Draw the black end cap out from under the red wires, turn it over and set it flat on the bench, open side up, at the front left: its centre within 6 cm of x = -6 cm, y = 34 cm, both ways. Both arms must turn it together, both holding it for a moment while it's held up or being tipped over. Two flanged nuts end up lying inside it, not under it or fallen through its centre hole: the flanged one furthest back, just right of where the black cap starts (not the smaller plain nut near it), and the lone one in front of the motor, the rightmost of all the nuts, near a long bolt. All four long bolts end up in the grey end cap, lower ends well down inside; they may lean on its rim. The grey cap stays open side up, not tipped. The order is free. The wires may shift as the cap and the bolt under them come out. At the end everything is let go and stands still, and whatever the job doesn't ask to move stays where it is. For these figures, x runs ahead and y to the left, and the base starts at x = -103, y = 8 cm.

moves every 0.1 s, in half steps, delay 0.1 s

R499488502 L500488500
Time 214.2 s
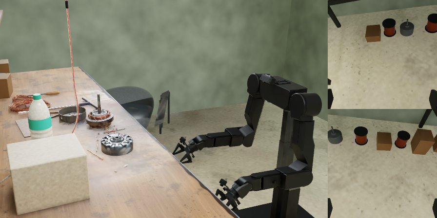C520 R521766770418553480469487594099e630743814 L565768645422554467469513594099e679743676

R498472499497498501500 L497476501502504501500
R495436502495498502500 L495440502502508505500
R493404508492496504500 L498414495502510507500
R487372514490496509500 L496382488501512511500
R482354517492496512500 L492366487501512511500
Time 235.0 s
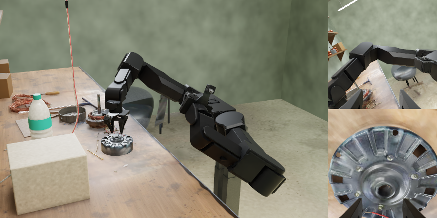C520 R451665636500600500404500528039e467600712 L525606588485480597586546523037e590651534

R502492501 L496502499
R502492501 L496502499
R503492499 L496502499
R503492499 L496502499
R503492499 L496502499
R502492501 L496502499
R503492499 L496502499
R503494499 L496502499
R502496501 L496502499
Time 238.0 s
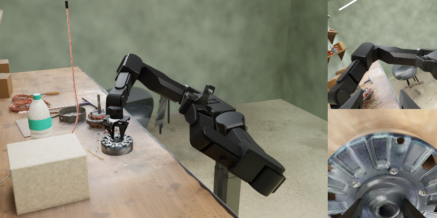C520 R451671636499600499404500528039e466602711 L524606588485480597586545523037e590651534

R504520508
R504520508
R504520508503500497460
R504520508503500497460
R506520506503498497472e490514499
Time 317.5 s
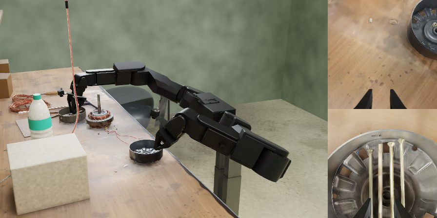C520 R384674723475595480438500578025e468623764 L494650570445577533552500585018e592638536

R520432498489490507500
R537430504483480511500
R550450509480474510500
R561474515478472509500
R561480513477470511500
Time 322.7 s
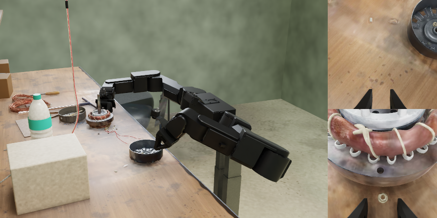C520 R423681722495556418400501507029e489641792 L494650569445577533552500585018e593638536

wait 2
R499502496500500500495
R499506489500500500495
R501508484
R503512480
R506512477
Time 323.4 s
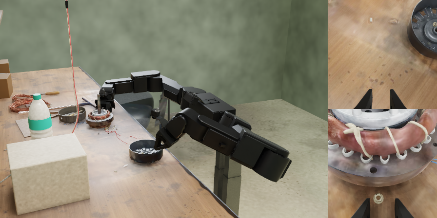C520 R422681722493556417400501509024e489642792 L494650569445577533552500585018e593638536

R508512475502494501500
R508512482
R510518484
R509520486
R511520487503496497500
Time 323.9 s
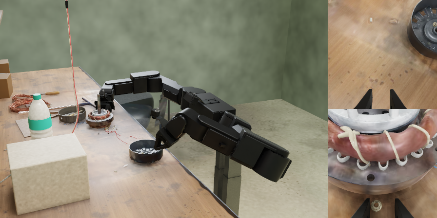C520 R422682720492554416400499509024e488642791 L494650569445577533552500585018e593638536

R511520487503496497476
R510520489505494498476
R507520492505496498489
R506520494505498498492
R507520492506496496492
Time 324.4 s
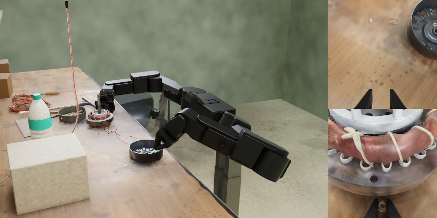C520 R422682720492554416400499509008e488642792 L494650570445577533552500585018e592638536

R506520494506496496492
R506520494505496498492
R507520492505496498492
R508512496506496496492
R507502498506498496492
R516482514505498498492
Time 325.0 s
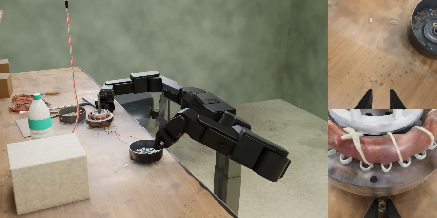C520 R422682720493555417400500508008e489642792 L494650570445577533552500585018e592638536

R524460527
R544434515504500501492
R563424501508502503492
R576442463508496503492
R570466439506494502492
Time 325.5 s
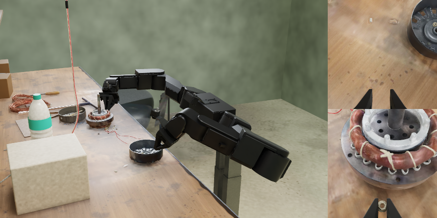C520 R429671723492560421401501512008e495640795 L494650570445577533552500585018e593638536

R568480432506490500492
R549484455504490501492
R540486452504494501492
R533488440506500502492
R550486422506492502492
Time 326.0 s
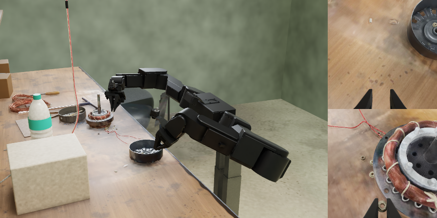C520 R439667711491565424401503514008e498639797 L494650570445577533552500585018e592638536

R542488438506490502492
R540488440505490504492e477498486
R535486434506496502492e474498485
R547498419508492501492
R543500436506490500492
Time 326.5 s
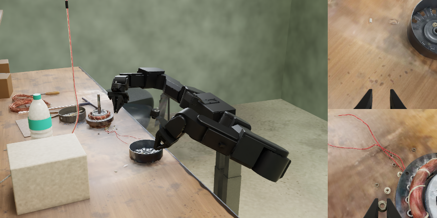C520 R444665696490568428401501515008e493637793 L494650570445577533552500585018e592638536

R541498442506492500492
R534494438506496500492
R548490421508492501492
R542488440506490502492
R542488445505490504492
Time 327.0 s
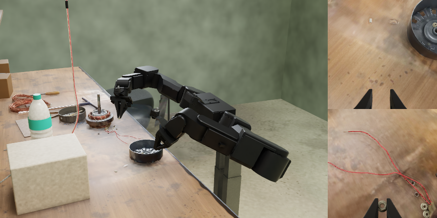C520 R449665683492572431401503514008e485633787 L494650570445577533552500585018e592638536

R535490440506498502492
R547488425508494503492
R543492443508490503492e462486457
R539490448506492502492e464488456
R533494440504498499492
